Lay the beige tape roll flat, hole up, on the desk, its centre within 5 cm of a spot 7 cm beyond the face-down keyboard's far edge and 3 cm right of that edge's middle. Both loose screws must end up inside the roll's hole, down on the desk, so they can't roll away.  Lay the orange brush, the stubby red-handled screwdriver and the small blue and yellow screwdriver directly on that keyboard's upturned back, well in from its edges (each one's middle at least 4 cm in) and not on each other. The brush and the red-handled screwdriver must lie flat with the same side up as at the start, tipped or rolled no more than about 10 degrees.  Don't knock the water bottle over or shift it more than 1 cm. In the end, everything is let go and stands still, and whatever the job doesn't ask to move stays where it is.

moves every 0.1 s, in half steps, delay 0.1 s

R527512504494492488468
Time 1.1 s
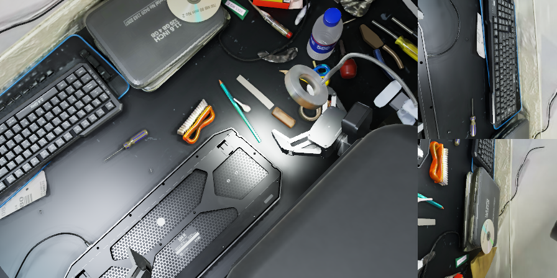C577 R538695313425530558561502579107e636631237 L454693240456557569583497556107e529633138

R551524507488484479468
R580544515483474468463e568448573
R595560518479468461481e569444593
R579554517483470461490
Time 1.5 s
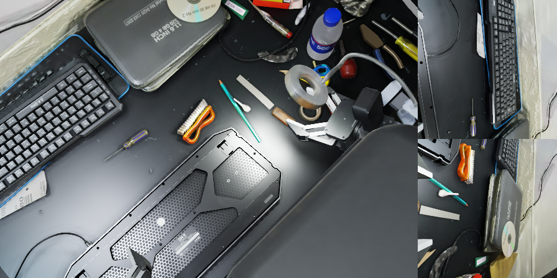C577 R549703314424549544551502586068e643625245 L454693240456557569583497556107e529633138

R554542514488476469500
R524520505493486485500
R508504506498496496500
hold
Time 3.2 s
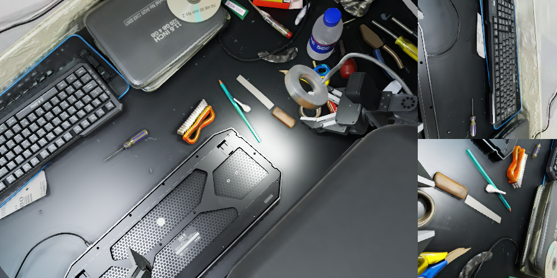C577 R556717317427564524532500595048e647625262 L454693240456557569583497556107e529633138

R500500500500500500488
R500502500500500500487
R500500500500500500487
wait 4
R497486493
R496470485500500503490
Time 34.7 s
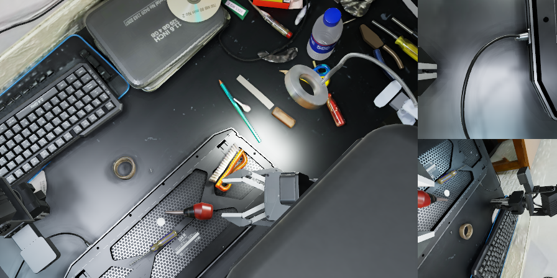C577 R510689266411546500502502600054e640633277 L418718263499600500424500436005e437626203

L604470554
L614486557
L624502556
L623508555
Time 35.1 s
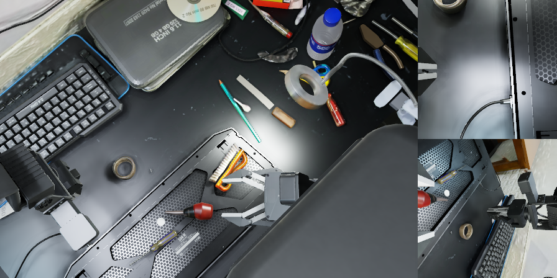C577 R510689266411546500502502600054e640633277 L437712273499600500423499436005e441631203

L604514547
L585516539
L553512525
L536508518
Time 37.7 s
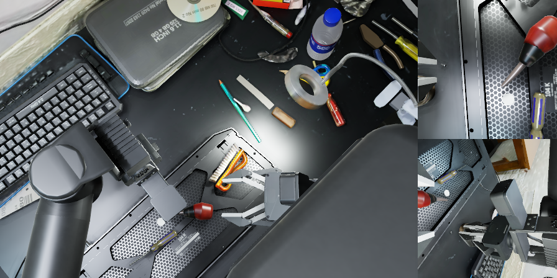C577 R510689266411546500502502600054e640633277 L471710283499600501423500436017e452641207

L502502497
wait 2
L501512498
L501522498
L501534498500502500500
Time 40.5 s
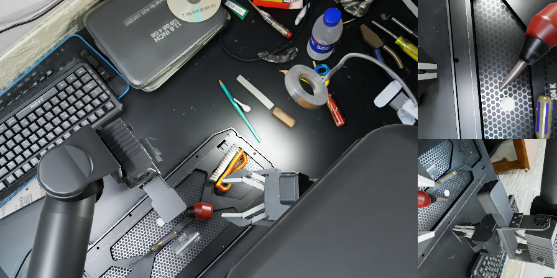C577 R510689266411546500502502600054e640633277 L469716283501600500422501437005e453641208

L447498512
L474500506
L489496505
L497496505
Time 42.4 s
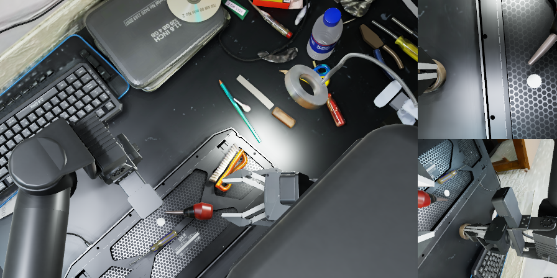C577 R510689266411546500502502600054e640633277 L460716285500600501423500437006e450638210

L499500502500500500507
hold
hold
hold
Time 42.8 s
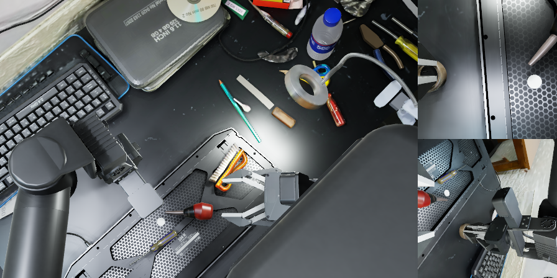C577 R510689266411546500502502600054e640633277 L460716285500600501423500436013e450638210

L495476497
L491452491
L471424472502500501539
L453408452502500501539
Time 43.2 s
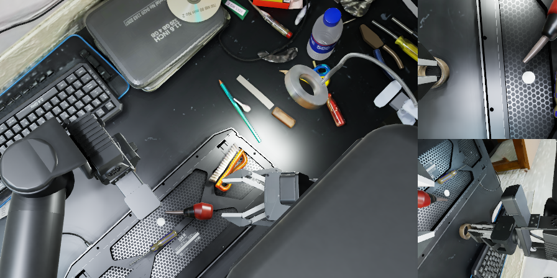C577 R510689266411546500502502600055e640633277 L459709283500600500423500437019e448637208

L450420452502498501536
L461438462500498503518
L479468481500500503508
L491488496e484484491
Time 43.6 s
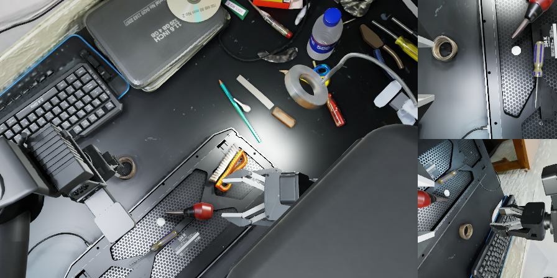C577 R510689266411546500502502600055e640633277 L452695275500600500423500436059e442633199

Le490488497
L496498499
hold
hold
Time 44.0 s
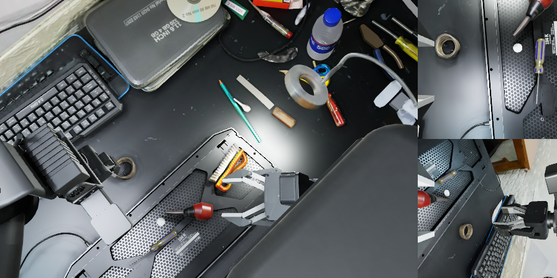C577 R510689266411546500502502600055e640633277 L451695275499600501423500437060e440631198

hold
hold
hold
hold
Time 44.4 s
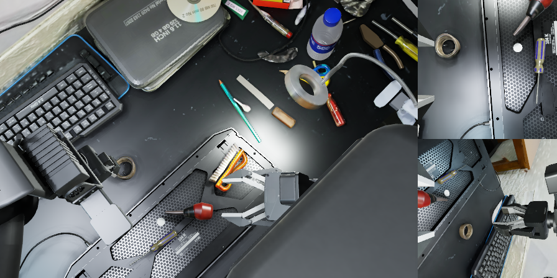C577 R510689266411546500502502600055e640633277 L451695275499600501423500436060e440631198

hold
hold
hold
hold
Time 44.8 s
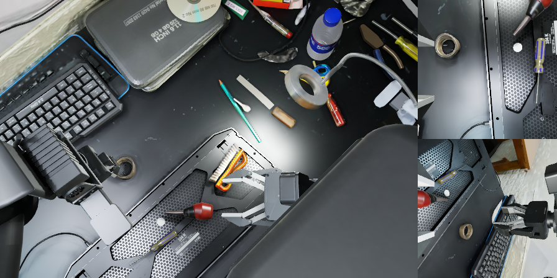C577 R510689266411546500502502600055e640633277 L451695275499600501423500436060e440631198

hold
hold
hold
hold
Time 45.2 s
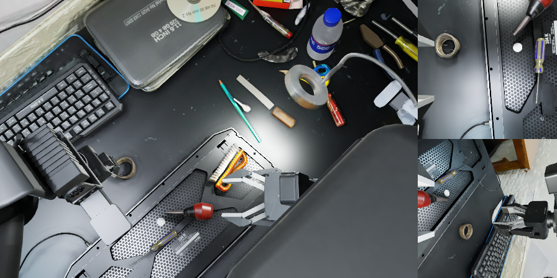C577 R510689266411546500502502600055e640633277 L451695275499600501423500436060e440631198

done
